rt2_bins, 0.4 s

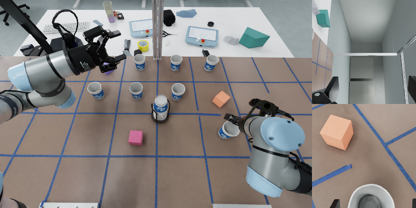R 436 -373 152, 43 -25 -87, -49 -87 1, 87. L 605 116 428, 51 -86 0, 0 0 100, 88. Camera 201 0 734, 49 0 -87, 1 -100 0

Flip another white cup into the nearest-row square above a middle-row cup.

0 149 161 138 128 128 144 1 128 128 128 128 128 128 0
